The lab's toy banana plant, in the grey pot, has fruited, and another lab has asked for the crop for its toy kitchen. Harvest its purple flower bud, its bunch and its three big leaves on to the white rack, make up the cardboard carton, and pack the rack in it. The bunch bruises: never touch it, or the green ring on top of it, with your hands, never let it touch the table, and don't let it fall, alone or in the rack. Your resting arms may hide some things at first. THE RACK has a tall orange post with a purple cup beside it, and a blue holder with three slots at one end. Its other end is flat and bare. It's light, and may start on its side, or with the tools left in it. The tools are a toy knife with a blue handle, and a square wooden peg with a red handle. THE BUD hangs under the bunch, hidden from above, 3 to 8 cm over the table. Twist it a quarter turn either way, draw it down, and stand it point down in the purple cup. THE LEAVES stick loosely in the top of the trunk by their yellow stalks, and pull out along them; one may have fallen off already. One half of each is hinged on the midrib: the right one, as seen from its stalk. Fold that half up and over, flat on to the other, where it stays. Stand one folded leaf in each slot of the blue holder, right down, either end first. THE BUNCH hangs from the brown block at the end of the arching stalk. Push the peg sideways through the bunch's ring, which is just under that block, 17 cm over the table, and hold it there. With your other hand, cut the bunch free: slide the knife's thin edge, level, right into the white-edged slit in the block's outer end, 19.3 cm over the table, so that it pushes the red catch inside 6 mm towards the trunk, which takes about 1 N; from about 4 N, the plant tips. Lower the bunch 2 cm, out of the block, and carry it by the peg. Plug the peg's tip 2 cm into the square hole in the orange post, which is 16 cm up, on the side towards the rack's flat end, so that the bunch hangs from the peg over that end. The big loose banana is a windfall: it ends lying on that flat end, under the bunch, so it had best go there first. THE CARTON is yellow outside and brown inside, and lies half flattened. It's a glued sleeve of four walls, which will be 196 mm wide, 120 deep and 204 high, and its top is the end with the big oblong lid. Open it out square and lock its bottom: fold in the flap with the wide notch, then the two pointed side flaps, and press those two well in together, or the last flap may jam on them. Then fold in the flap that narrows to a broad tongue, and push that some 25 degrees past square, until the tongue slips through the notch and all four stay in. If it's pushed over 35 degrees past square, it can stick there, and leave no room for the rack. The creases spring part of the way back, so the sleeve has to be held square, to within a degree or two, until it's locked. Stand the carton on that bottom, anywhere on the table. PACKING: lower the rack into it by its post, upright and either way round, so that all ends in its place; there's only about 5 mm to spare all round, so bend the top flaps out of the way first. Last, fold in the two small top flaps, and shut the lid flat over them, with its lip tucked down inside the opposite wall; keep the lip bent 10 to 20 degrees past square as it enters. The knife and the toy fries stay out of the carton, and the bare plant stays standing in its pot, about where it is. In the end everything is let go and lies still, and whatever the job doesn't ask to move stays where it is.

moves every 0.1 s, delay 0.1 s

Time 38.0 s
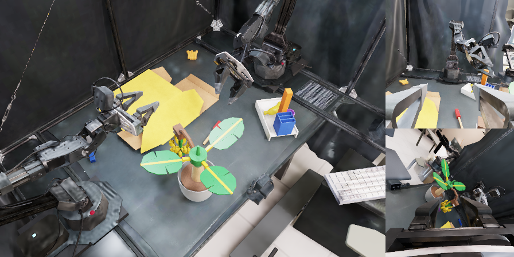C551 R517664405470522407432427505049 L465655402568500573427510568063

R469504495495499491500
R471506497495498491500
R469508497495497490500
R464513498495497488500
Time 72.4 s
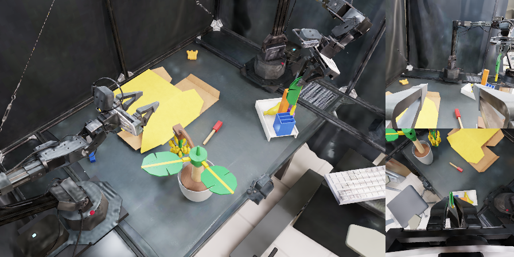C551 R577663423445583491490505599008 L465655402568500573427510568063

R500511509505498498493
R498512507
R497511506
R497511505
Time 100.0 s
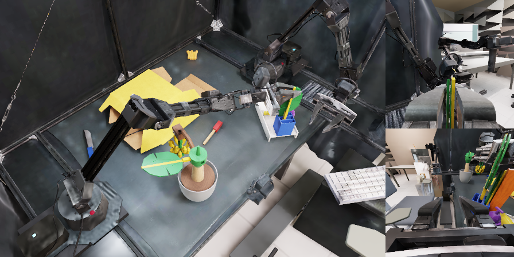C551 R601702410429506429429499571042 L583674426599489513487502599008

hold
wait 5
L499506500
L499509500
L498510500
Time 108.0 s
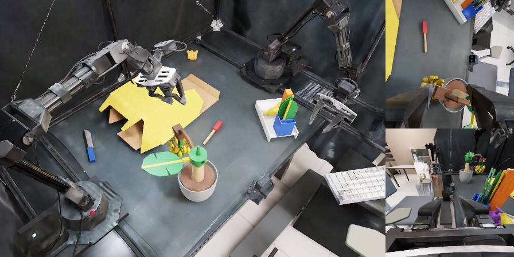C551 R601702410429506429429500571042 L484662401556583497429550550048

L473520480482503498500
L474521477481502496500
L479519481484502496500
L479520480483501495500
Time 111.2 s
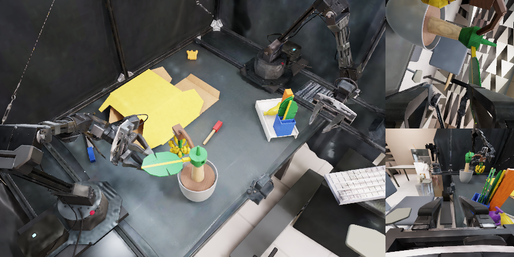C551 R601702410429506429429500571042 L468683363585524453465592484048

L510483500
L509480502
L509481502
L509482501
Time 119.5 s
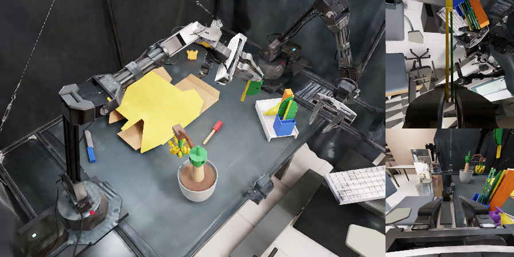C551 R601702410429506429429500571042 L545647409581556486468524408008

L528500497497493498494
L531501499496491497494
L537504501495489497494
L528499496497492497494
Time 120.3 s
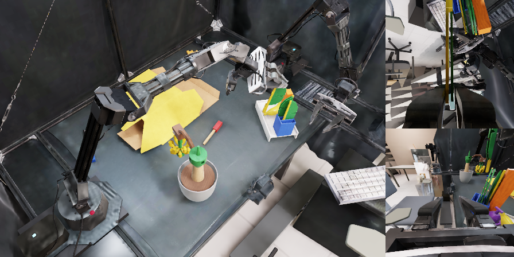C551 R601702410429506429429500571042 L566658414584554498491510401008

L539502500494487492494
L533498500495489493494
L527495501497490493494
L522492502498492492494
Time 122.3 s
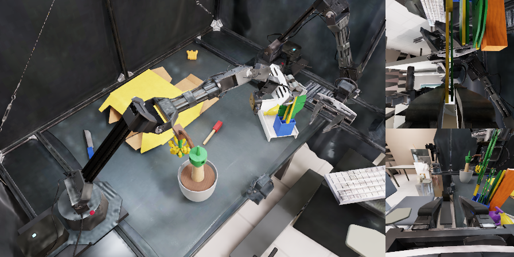C551 R601702410429506429429500571042 L585672422588546512515497401008

L498483498502499497494
L499486497
L499488498
L500495497
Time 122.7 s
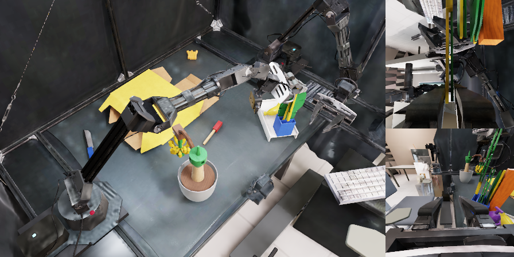C551 R601702410429506429429500571042 L584669423589544514517498401007

L500497498
L501500497
L501500497
L501500498
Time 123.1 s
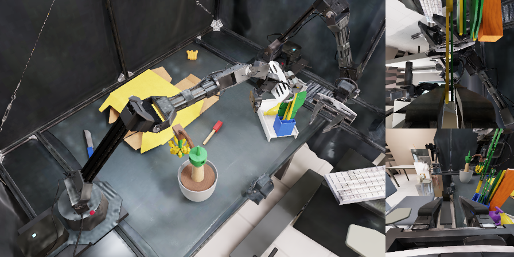C551 R601702410429506429429500571042 L584668423589543514517498401007

L501500498
L501500498
L501499498
L501500498
hold
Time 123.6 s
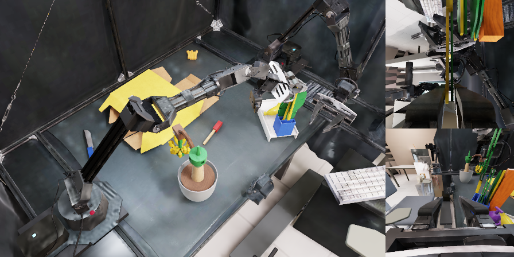C551 R601702410429506429429500571042 L584668422589543514517498401007

hold
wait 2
L500500502500502503494
L500502503500503505494
L501512505500502505494
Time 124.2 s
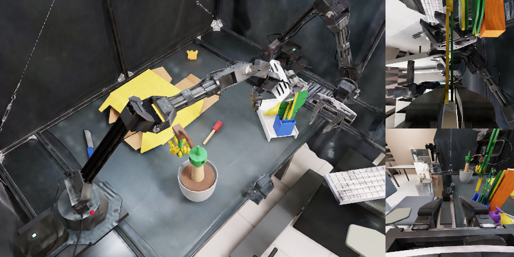C551 R601702410429506429429500571042 L584666421589544513515499401007

L500524508499500504494
L500525508
L500526507
L500524507
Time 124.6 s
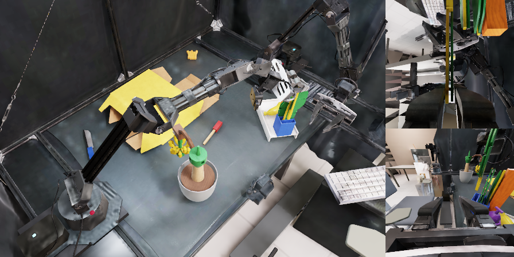C551 R601702410429506429429500571042 L585667421588546511513500401007

L499522508
L498521508
L498521507
L498517507
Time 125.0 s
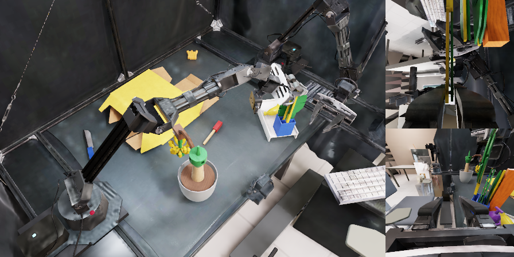C551 R601702410429506429429500571042 L585672421588546511513499401007

L498512507
L498512506
L497512507
L497512507
L497513507
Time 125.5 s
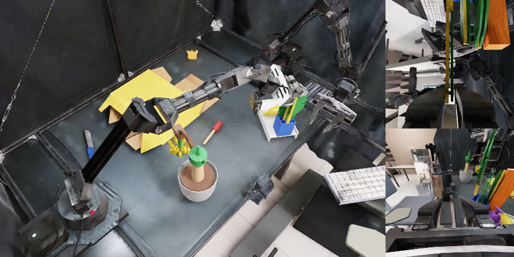C551 R601702410429506429429500571042 L585672421588546511513499401007

L498512505
L498510505
L498510505
L498509506
L499508505
L499509504
L499508504
L499508503
L499508504
L499508503
L498508504
L499508503
L499508503
L499508503
L499502504
L499497503
L499493503
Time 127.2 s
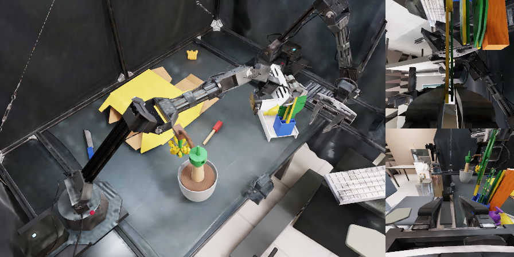C551 R601702410429506429429500571042 L585672421588546511513499401007

L499487502
L499487501
L500485500
L503480495501501496494
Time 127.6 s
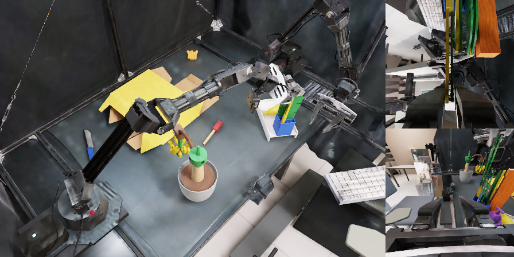C551 R601702410429506429429500571042 L584674424586550511514499401007

L504480494501501495494
L504480494501501495494
L504482494501500496494
L502484496
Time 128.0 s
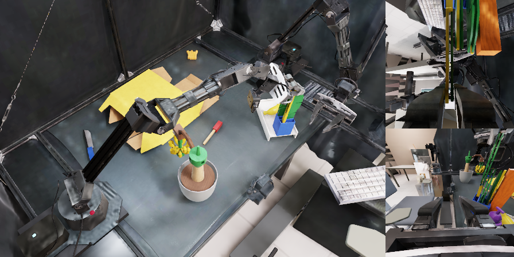C551 R601702410429506429429500571042 L584673424586549511514498401007

L502487495
L502489494
L501490494
L501493495
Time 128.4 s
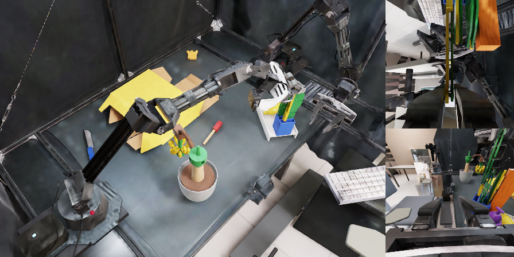C551 R601702410429506429429500571042 L584671424587548512514499401007

L501497496
L500502498
L500503499
L500502500
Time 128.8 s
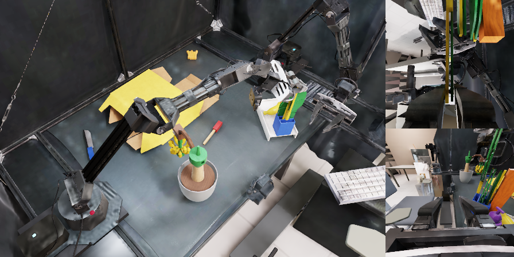C551 R601702410429506429429500571042 L585669423588547512514499401007

L499503501
L499502501
L500502500
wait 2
L500500501500501501494
L499499501
L500498503499502500494
L500501505
L500510507
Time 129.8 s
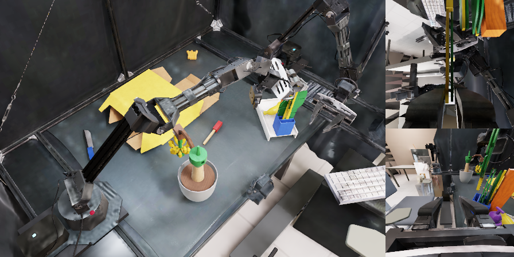C551 R601702410429506429429500571042 L584666421588547510512499401007

L500517507
L500523508
L499521508
L499515508
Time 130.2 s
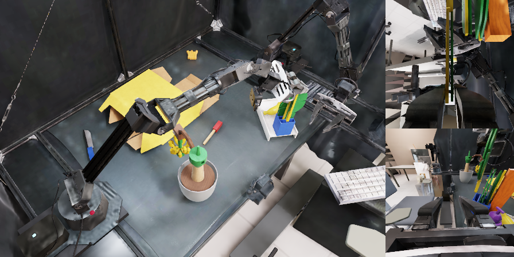C551 R601702410429506429429500571042 L585670421588547509511498401007

L498511508
L498511508
L497511507
L497511507
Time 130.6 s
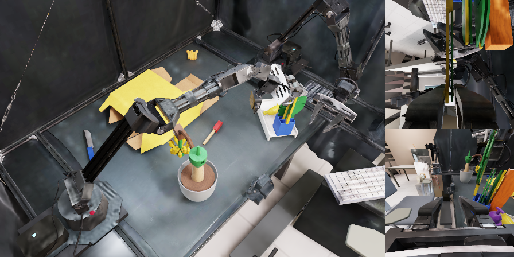C551 R601702410429506429429500571042 L585672421588547509511498401007

L497511508
L498511508
L498510508
L498510508
L498510507
L498510508
L498510507
L498509506
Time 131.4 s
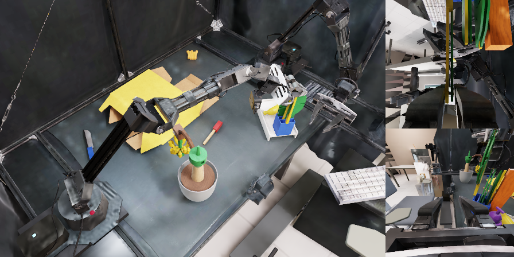C551 R601702410429506429429500571042 L585672421588546509511498401007

L499508505
L499508505
L498508505
L498508503
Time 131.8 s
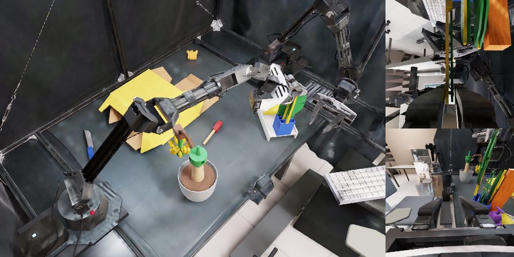C551 R601702410429506429429500571042 L585672422589546509511498401007

L498508503
L498507503
L498507503
L499506502
L498505503
L499506502
L498506503
L499507502
L498506503
L498506503
L498506503
L499506502
L499506502
L499501502
L499497502
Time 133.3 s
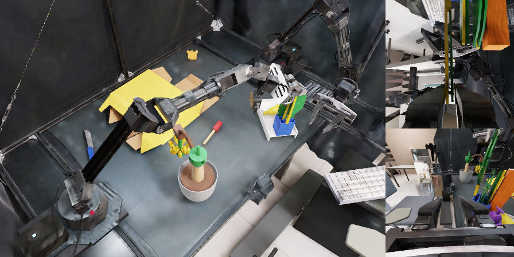C551 R601702410429506429429500571042 L585672422589545509511498401008

L498491501
L498487501
L498487501
L499488499
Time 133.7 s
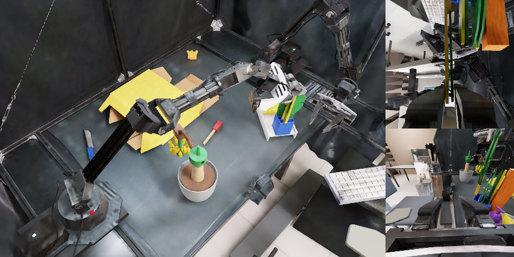C551 R601702410429506429429500571042 L585672423587548509511498401008

L500487499
L502487495
L504483491500501497494
L505480490500501496494
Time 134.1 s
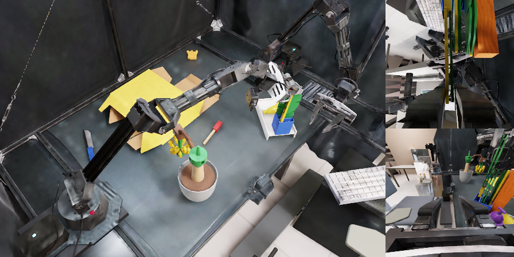C551 R601702410429506429429500571042 L583674426586550510513498401008

L505481490500501496494
L504485491500501497494
L503487491
L503489492
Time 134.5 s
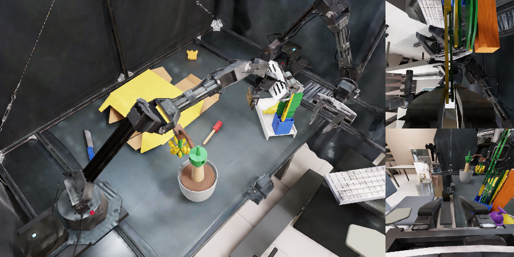C551 R601702410429506429429500571042 L584672425587549510513498401008

L502489493
L500491496
L500494499
L499498501
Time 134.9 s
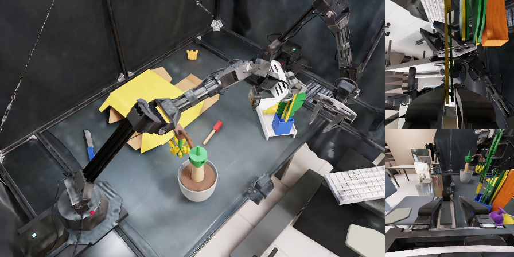C551 R601702410429506429429500571042 L584670423588547509512498401008

hold
L499501502
hold
L498499502501501500494
L498498503502502500494
L498497503502503499494
L496495507502502499494
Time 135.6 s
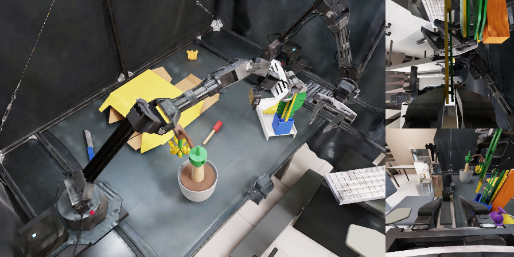C551 R601702410429506429429500571042 L585669422588547508510499400008

L497500507
L496501509
L497501507
L498501505
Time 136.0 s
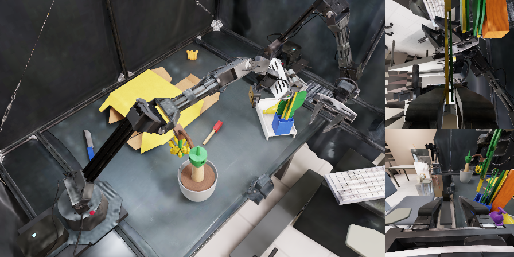C551 R601702410429506429429500571042 L584668422588546507508500400008

L498507506
L498511507
L498511505
L498509504
L498509503
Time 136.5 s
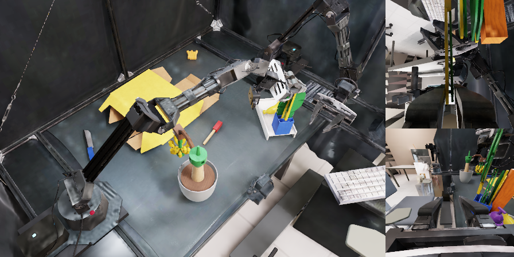C551 R601702410429506429429500571042 L584670423588546507508500400008

L498510504
L498510503
L498510503
L498512504
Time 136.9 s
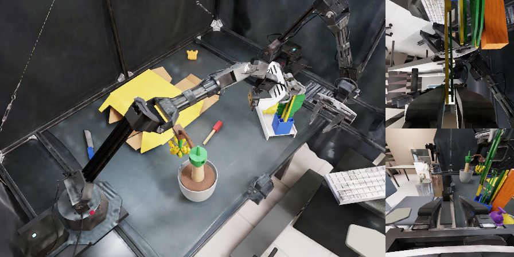C551 R601702410429506429429500571042 L584672423589546507508500400008

L498511503
L498511503
L498511504
L498512504
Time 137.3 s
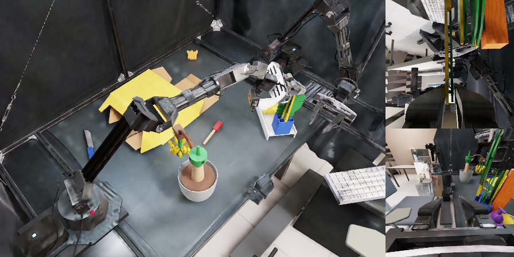C551 R601702410429506429429500571042 L584672423589545507508500400008

L498512504
L499511503
L499511503
L499511503
L499511503
L499509503
L499508503
L499508503
L499508503
L499507503
L499507502
L499507502
L499507502
L500506501
L499506502
L500506500
L500506500
L499507500
L499506500
L500503500
L500499500
L499497500
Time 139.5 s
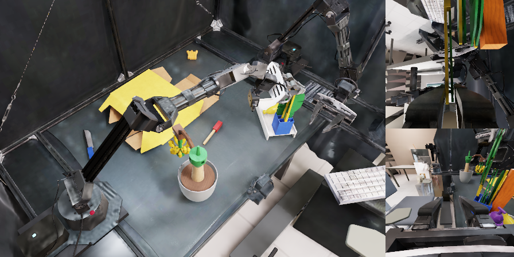C551 R601702410429506429429500571042 L584672424589545508509500400008

L499493501
L503478496501501497494
L504475494501501496494
L504476496501500495494
